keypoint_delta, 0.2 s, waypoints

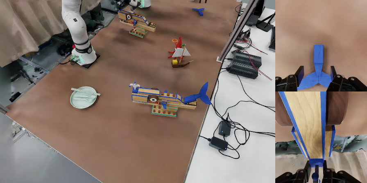R -161 696 1433, -61 70 37, -52 0 -85, 28. L 694 789 1718, 1 94 -34, -100 -1 -5, 58. Camera 901, -1 82 57, 100 1 0

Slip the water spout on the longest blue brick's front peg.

R500500500485500476515500524 L499500501496500499505500500
